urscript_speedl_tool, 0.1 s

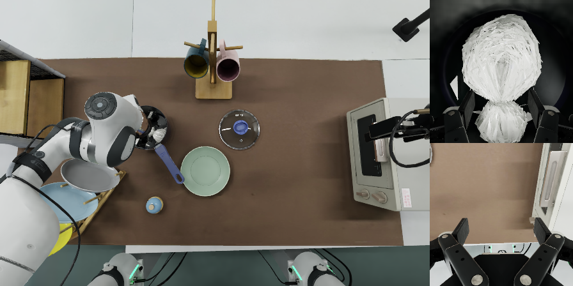R 409 427 63, 2 99 -13, 100 -2 -1, 88. L -257 725 132, 0 100 0, 41 0 91, 66. Camera 749, 0 99 12, 100 0 0

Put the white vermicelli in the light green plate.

speedl(in_tool([0.000, 0.000, 0.000, 0.00, 0.00, 0.00]), a=5) # right
rq_move(0) # right
speedl(in_tool([0.000, 0.000, 0.000, 0.00, 0.00, 0.00]), a=5) # left
rq_move(64) # left
